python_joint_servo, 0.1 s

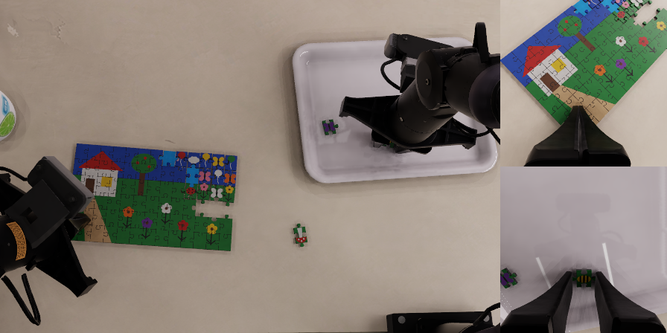R joints 12 109 -46 1 34 21, 276 -252 16, 1 1 -100, -21 -98 -1, 23. L joints -50 84 -8 2 -14 -2, 150 136 15, 33 -41 -85, -74 -67 3, 0. Camera -6 4 836, 28 -9 -96, 2 -100 9
right.servo_j([0.205, 1.909, -0.801, 0.022, 0.600, 0.364])
right.gripper.move(0.023)
left.servo_j([-0.869, 1.469, -0.132, 0.032, -0.236, -0.029])
left.gripper.move(0.000)

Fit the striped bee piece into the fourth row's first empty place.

right.servo_j([0.201, 1.890, -0.810, 0.014, 0.636, 0.367])
right.gripper.move(0.017)
left.servo_j([-0.863, 1.472, -0.128, 0.045, -0.218, -0.035])
